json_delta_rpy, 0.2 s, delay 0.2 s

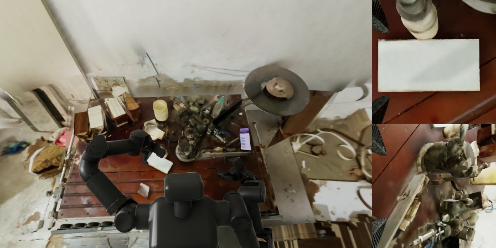R 329 -250 111, 64 46 -61, 58 -82 -1, 95. L 422 200 21, -2 -4 -100, -85 53 0, 94. Camera -121 -8 1339, 52 -2 -85, -4 -100 0

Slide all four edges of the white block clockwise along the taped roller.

{"left": {"position": {"x": -0.1, "y": -0.2, "z": -8.6}}}
